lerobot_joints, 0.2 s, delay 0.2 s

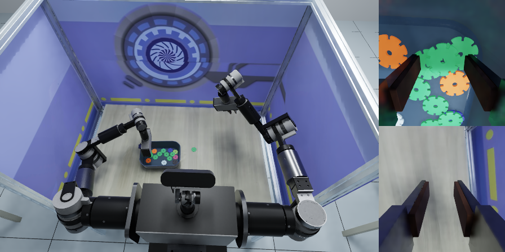R joints -9 94 48 -69 22 133 38, 593 -231 271, 27 -36 -89, -14 -93 33, 23. L joints 20 74 -21 -87 111 -103 19, 447 261 18, -1 0 -100, 99 11 -1, 42. Camera -195 -14 1281, 56 2 -83, 4 -100 0
{"right_j1.pos": -9.2, "right_j2.pos": 93.6, "right_j3.pos": 47.6, "right_j4.pos": -69.0, "right_j5.pos": 22.5, "right_j6.pos": 133.1, "right_j7.pos": 38.4, "right_grip.pos": 32, "left_j1.pos": 20.4, "left_j2.pos": 73.6, "left_j3.pos": -20.8, "left_j4.pos": -87.0, "left_j5.pos": 110.6, "left_j6.pos": -102.8, "left_j7.pos": 19.3, "left_grip.pos": 56}

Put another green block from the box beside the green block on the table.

{"right_j1.pos": -9.2, "right_j2.pos": 93.6, "right_j3.pos": 47.6, "right_j4.pos": -69.0, "right_j5.pos": 22.5, "right_j6.pos": 133.1, "right_j7.pos": 38.4, "right_grip.pos": 33, "left_j1.pos": 20.5, "left_j2.pos": 73.6, "left_j3.pos": -20.7, "left_j4.pos": -87.0, "left_j5.pos": 110.6, "left_j6.pos": -102.7, "left_j7.pos": 19.7, "left_grip.pos": 37}
